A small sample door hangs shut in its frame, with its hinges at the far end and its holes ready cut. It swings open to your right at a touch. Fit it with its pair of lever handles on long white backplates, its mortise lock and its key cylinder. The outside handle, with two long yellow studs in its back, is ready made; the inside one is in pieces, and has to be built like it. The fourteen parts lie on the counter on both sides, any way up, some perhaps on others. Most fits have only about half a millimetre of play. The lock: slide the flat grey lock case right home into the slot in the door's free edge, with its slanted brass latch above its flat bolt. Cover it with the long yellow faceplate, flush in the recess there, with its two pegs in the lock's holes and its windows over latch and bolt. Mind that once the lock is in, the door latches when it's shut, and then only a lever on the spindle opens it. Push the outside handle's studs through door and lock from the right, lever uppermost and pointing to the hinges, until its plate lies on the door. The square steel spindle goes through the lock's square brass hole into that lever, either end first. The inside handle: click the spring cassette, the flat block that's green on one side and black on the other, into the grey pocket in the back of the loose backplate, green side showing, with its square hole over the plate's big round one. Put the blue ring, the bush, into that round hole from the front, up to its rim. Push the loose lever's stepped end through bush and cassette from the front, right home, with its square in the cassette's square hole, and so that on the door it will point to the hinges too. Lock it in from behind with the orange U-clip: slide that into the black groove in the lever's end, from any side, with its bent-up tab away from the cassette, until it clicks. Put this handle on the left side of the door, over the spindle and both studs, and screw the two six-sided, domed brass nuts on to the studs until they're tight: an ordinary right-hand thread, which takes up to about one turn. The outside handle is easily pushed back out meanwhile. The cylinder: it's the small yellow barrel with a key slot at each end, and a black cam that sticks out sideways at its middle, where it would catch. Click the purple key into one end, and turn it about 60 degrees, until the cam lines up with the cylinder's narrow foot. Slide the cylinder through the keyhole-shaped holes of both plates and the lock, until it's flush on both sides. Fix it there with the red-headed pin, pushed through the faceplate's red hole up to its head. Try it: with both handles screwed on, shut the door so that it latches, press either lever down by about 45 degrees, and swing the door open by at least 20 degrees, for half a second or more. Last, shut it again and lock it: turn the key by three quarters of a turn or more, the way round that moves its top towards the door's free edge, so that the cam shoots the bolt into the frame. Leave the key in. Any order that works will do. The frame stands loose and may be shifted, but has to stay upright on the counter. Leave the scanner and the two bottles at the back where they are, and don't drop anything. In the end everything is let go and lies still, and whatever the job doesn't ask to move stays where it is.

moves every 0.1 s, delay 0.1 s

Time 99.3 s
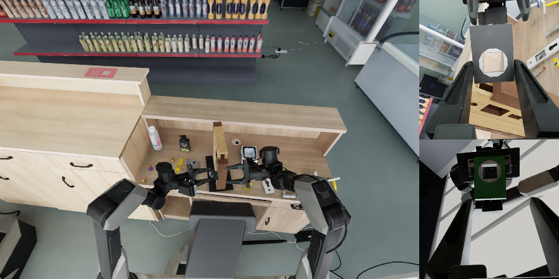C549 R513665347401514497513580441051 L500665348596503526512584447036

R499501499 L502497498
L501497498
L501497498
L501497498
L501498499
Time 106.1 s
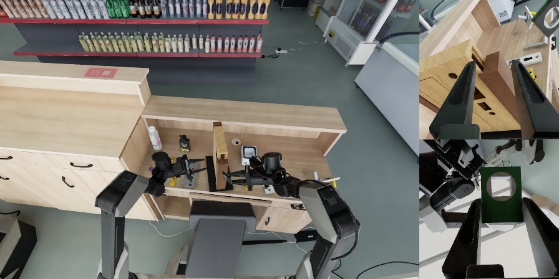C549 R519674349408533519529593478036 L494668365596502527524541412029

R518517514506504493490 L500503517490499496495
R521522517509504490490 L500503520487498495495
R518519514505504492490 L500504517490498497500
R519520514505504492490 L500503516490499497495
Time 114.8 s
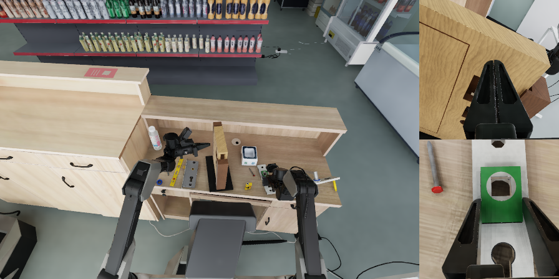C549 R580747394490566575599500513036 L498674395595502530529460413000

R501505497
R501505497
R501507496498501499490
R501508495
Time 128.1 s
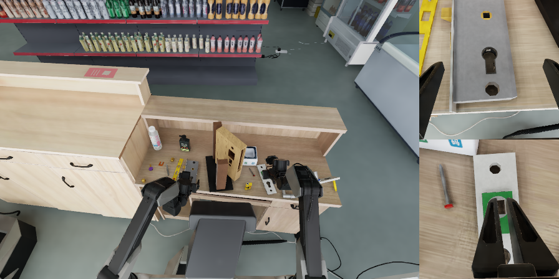C549 R579737397491570571599499513008 L470738383509548587599502488090

L496507498499498503500
L496506499
L496507499500498502500
L495508499500498503500
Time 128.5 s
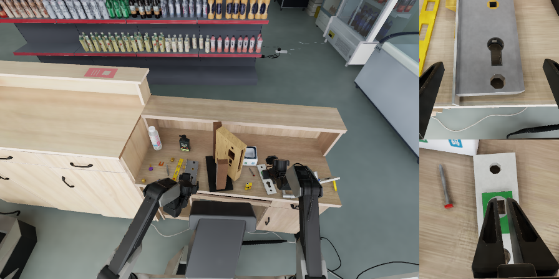C549 R579737397491570571599499513008 L468741382505549587599505491090

L498505499
L499501500
hold
L499499501
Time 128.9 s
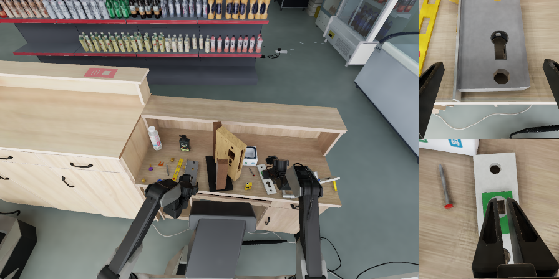C549 R579737397491570571599499513008 L468742382504549587599507492090

hold
L499499501
L499499501
hold
L498505506
L497509509499499500500
L497510507
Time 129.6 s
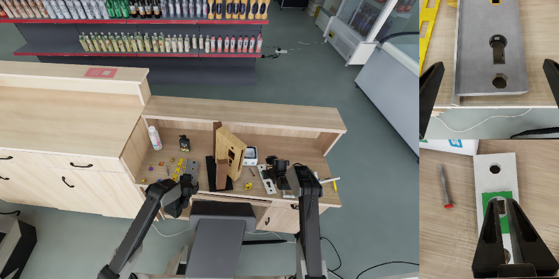C549 R579737397491570571599499513008 L468743384504549587599507491090

L497509506
L499508506
L499508505
L499507504
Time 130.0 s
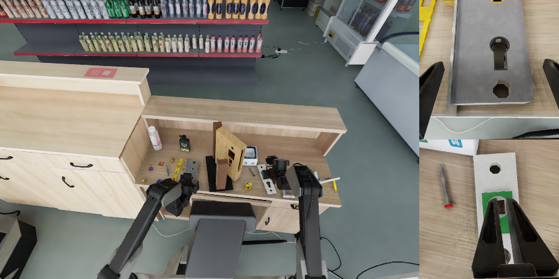C549 R579737397491570571599499513008 L468746386504549587599506492090

L498507503
L499508502
L499509502
L499507501
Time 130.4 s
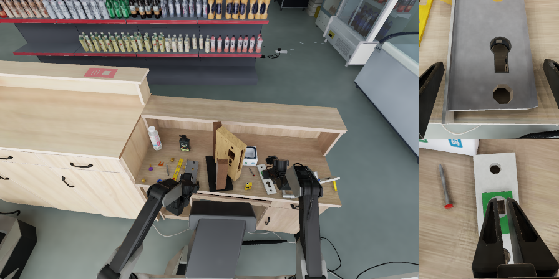C549 R579737397491570571599499513008 L468748387504549587599506492090

L498504501
L498502501
L499502500499500499481
L499502499499500499481
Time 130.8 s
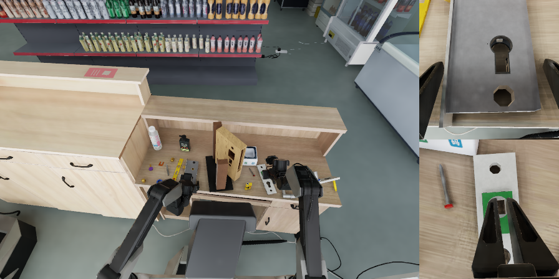C549 R579737397491570571599499513008 L468748387504549587599506492081

L499501499499500500490
hold
hold
hold
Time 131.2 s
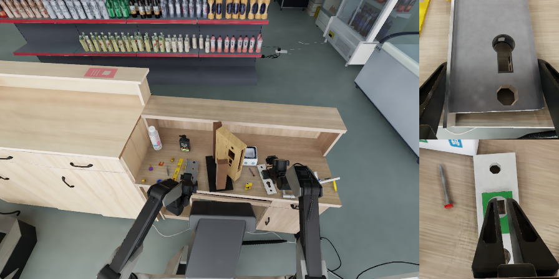C549 R579737397491570571599499513008 L468749388504550587599506492075

L500501500500500500460
hold
hold
hold
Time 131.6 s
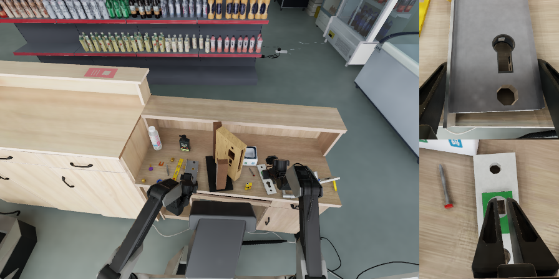C549 R579737397491570571599499513008 L468749388504550587599506492075

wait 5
L501486499
L501471498
L502470501
L492466504504500498490
L481463503505499498490
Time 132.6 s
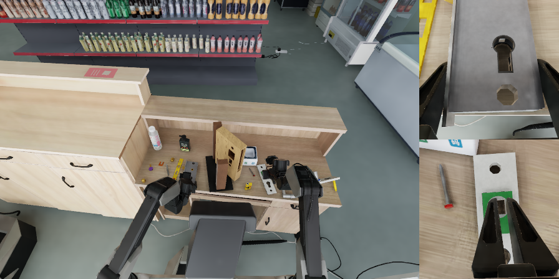C549 R579737397491570571599499513008 L466743384505554584599507489075

L475457503505498498490
L482465508506498498490
L483467506506499498490
L477468501504499499490
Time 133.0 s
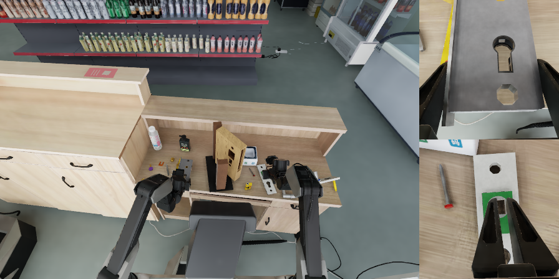C549 R579737397491570571599499513008 L457735384505554584599506490075

L471462500504499499490
L480468505506498499490
L479469504506498499490
L476469501504499500490
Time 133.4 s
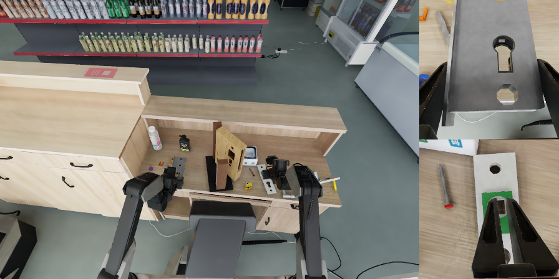C549 R579737397491570571599499513008 L449730383504554584599506491075

L471463500504499499490
L479468504506498499490
L478470503506498500490
L476469501505500500490
